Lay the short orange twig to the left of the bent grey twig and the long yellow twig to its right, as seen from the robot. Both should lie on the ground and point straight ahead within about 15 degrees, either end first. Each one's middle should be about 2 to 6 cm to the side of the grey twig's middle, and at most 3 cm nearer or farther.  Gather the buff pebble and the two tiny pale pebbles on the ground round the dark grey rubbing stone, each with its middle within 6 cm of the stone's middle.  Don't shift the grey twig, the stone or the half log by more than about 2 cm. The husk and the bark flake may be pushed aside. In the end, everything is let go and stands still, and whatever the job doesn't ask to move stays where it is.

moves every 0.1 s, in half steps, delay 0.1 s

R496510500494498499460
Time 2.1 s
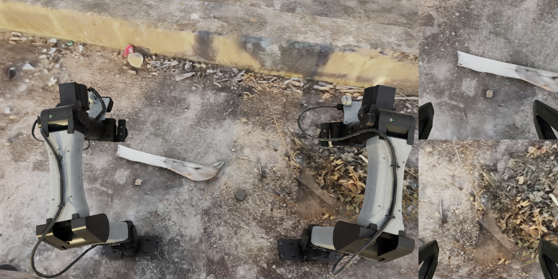C556 R596662355502587549600500497098 L417659365500587550600499501098

R491520500489496499460
R480548499481492497460
R470570498478486495468
R456604498472480492478
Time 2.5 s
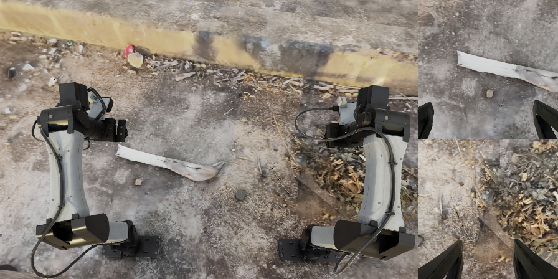C556 R594666354500590543600499501042 L417659365500587550600499501098

R451620504472476490493
R445632510472472490500
R445636514472472490500
R445640519471472492500
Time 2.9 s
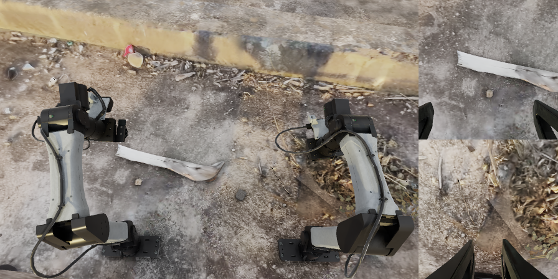C556 R584687352498597523599498517028 L417659365500587550600499501098

R445642519471470494500
R450640519477474497500
R457636518483476498500
R468616517491482500500
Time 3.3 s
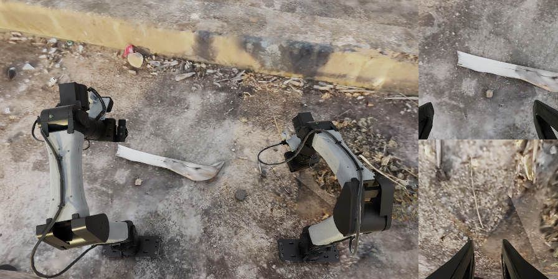C556 R575712352498600502595501532028 L417659365500587550600499501098

R475598518497486501500
R485566519504490502500
R490544515505494503500
R494522512505496503500
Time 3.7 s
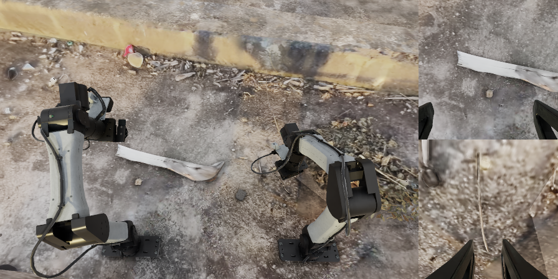C556 R572727353499600497593502537028 L417659365500587550600499501098

R496512507
R496508503
R497506496
R497506492
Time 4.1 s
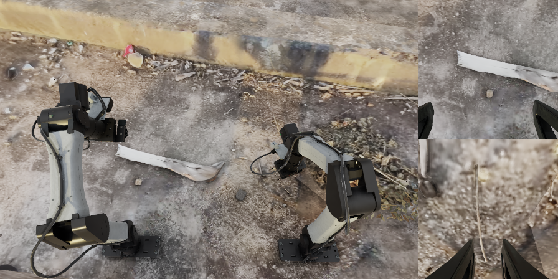C556 R572728355498600501593501537028 L417659365500587550600499501098

R497506492496496500500
R497506492
R497504494
R498502495
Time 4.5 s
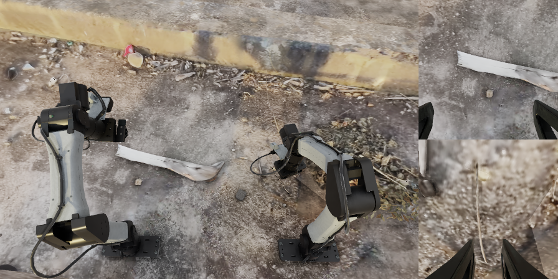C556 R572729354499600500592501538028 L417659365500587550600499501098

R497500496
hold
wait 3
R495516497
R489530494
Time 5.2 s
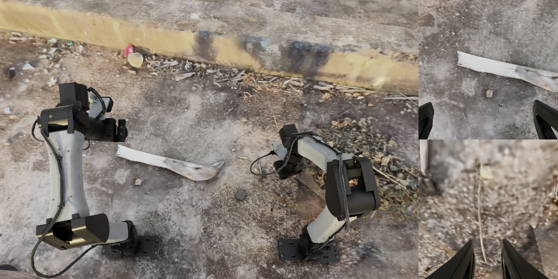C556 R572729354499600499592502539028 L417659365500587550600499501098

R486544493
R483546498
R486538509
R493530514505504503500
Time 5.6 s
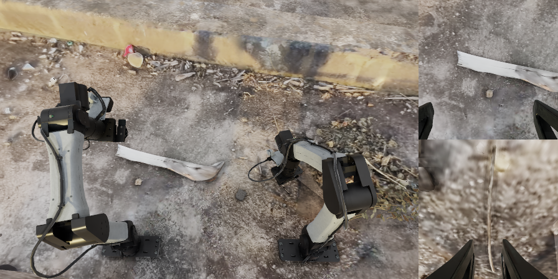C556 R570736351499600496591503542028 L417659365500587550600499501098

R496520516506504501500
R497514514505504503500
R499508511505504503500
R499508511505504503500
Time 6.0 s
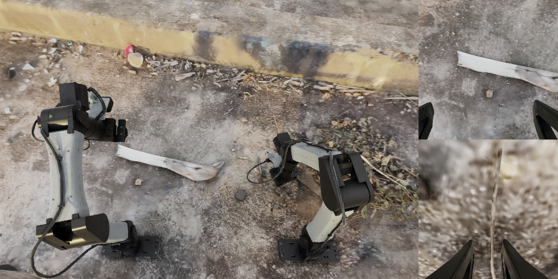C556 R569739351499600496591502542028 L417659365500587550600499501098

R499508511505504503500
R499508511505504503500
R499508511505504503472
R499508511505504503472
R497508505504504502490
R498508504
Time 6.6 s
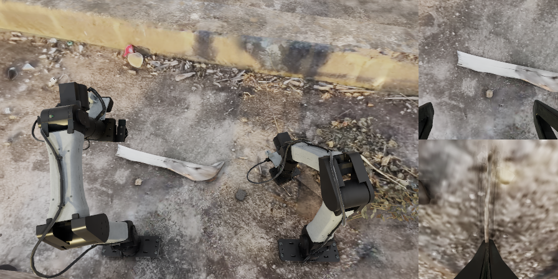C556 R569739352499600498591502542002 L417659365500587550600499501098

R498508504
R500508504
R501496503
R501486503
R498460508502506501500
R495434513502510501500
R485426542504524502500
R474426568504540500500
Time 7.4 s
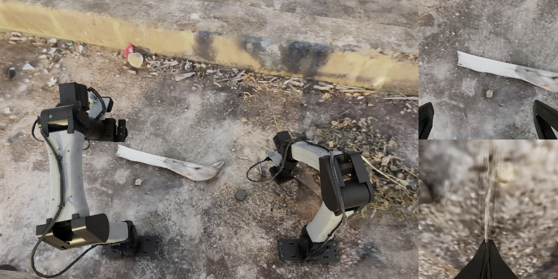C556 R569736353498600497592503539002 L417659365500587550600499501098

R464452587503556499500
R460486590496566498500
R470512568494560499500
R479520550496552498500
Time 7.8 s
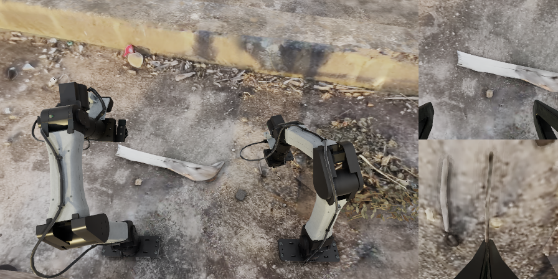C556 R563732368498600501598502517002 L417659365500587550600499501098

R489510526498534499500
R493502519503522499500
R496492516504512500500
R496488516505506498500
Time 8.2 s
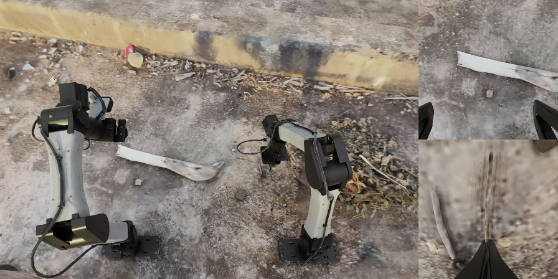C556 R561736370498600497600502501002 L417659365500587550600499501098

R498488512
R499488511
R499488511
R499488511
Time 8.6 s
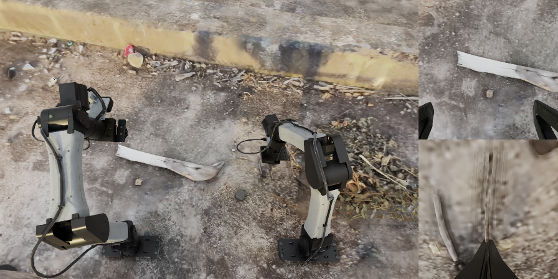C556 R561736371498600498600502499002 L417659365500587550600499501098

R501488512
R502490510
R503494504
R503498499
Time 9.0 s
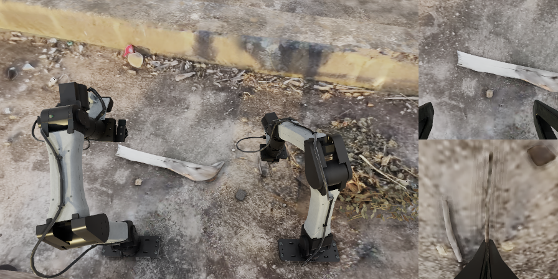C556 R560735373497600500600503499002 L417659365500587550600499501098

R504498497
R504498497
hold
hold
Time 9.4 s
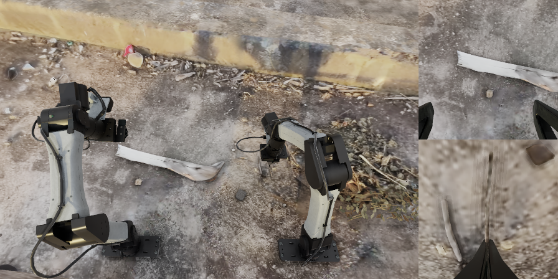C556 R560735372498600500600502499002 L417659365500587550600499501098

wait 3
R501510498
R502522496
R502528496
R502534492
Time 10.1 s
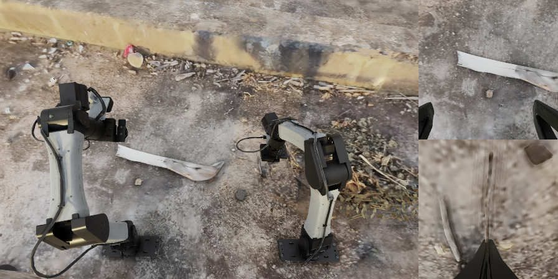C556 R561735372498600500600502499002 L417659365500587550600499501098

R502532492
R502526492
R501520494
R502516492
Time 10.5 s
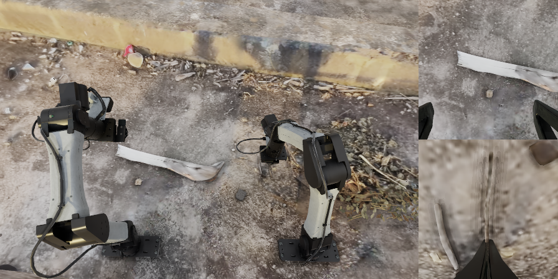C556 R561737372498600500600502499002 L417659365500587550600499501098

R503516490497500501516
R503516490497500501516
R503516490497500501512
R502512492
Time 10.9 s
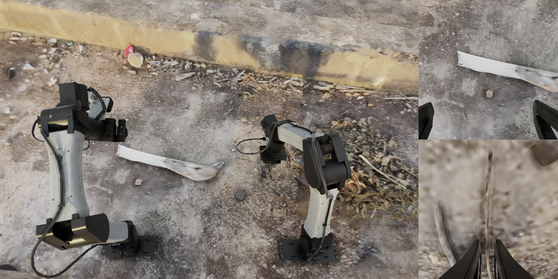C556 R561738372498600500600502499016 L417659365500587550600499501098

R502506496
hold
R500492500
R498480499
R495454502500492500500
R490428506500484500500
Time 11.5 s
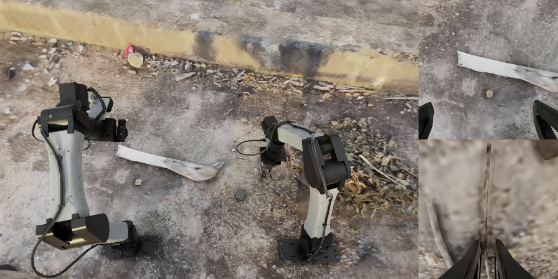C556 R561739371498600499600502499016 L417659365500587550600499501098

R475424514502458501500
R459432519504434502500
R447452515502408501500
R443468515500392500500
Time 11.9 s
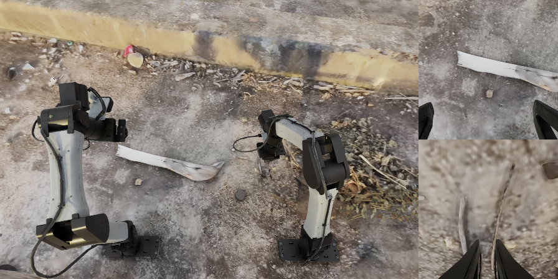C556 R557731374498600500598502518016 L417659365500587550600499501098

R441484519498382499500
R442492520496378498500
R442492520496376498514
R442488522498374499514
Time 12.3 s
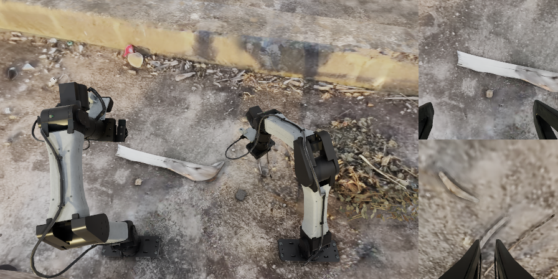C556 R547730379498600499574502567019 L417659365500587550600499501098

R445490519498380499508
R449494516498386499500
R463506510498410499500
R475516505497432501500
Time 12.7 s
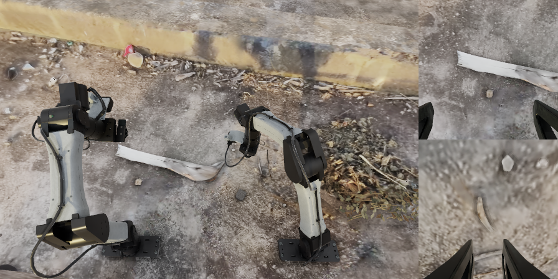C556 R537730383500600499527502596030 L417659365500587550600499501098

R487516503497458501500
R491512504499474502500
R491504504501486503500
R491498504501490503500
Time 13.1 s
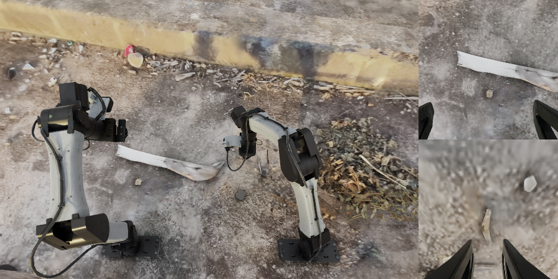C556 R536734383501600497507503600030 L417659365500587550600499501098

R493498501499494502500
R494498499
R494496499
R494496499
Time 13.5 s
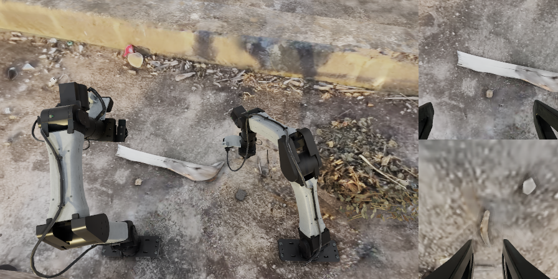C556 R536734384501600497506503600030 L417659365500587550600499501098

R496494500
R496494500
R496494500
R499498497
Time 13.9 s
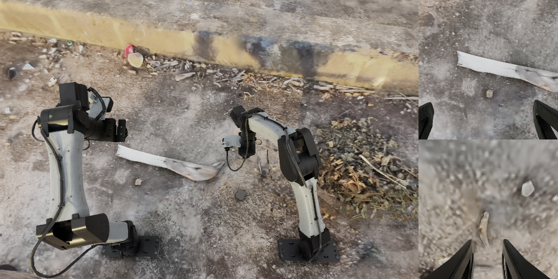C556 R535734384500600498504502600030 L417659365500587550600499501098

hold
R500502496
hold
hold
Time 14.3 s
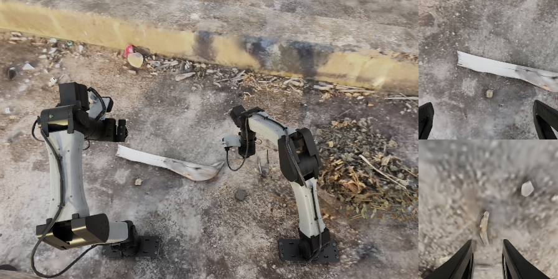C556 R535733384500600497504503600030 L417659365500587550600499501098

hold
R498516495
R499532488
R498540490
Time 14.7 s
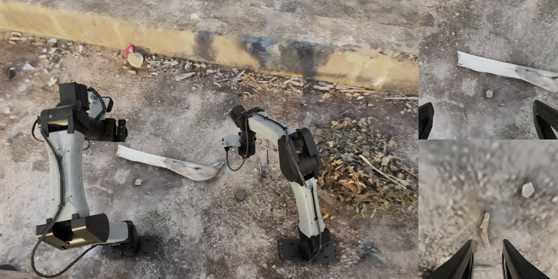C556 R535734384500600497504503600030 L417659365500587550600499501098

R499542493
R496530503
R497522505
R498514504
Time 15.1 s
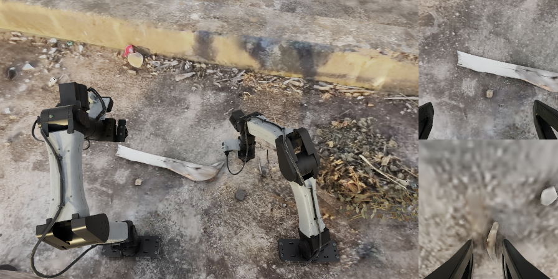C556 R535739382500600495503505600030 L417659365500587550600499501098

R499512502
R500512500
R500512500
R500512500
R500512500
R500512500502500501471
R500512500502500501471
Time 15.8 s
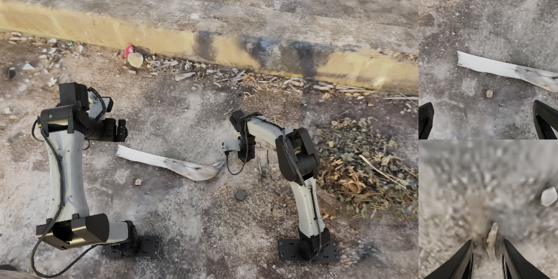C556 R535739383500600497503503600021 L417659365500587550600499501098

R502512492498500499488
R504512488496500498494
R504512488495500497494
R504512488495502497494
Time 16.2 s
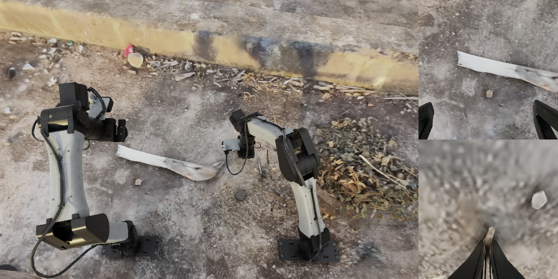C556 R534739384499600499503501600008 L417659365500587550600499501098

R504498488
R504484488
R504450488496508498494
R506416489496516498494
R506406488498544499494
R507402490504570502494
R514422482504596500494
